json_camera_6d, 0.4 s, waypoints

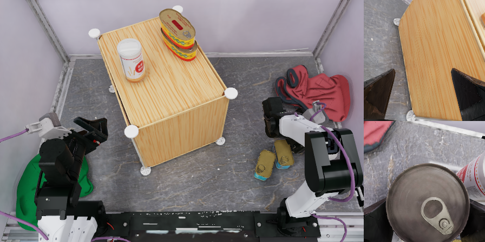R 439 59 985, 88 7 47, 22 82 -53, 73. L -266 17 818, -3 -75 66, 80 -42 -43, 84. Camera 961, -3 -50 -86
{"right": {"position": [0.439, 0.059, 0.985], "rotation": [0.418, -0.575, -0.703, 0.223, 0.816, -0.534], "gripper": 0.073}, "left": {"position": [-0.266, 0.017, 0.818], "rotation": [-0.600, -0.519, -0.609, 0.799, -0.416, -0.433], "gripper": 0.084}}

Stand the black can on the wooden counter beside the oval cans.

{"right": {"position": [0.438, 0.028, 0.954], "rotation": [0.389, -0.541, -0.746, 0.208, 0.840, -0.501], "gripper": 0.054}, "left": {"position": [-0.266, 0.017, 0.817], "rotation": [-0.600, -0.518, -0.610, 0.800, -0.415, -0.434], "gripper": 0.084}}
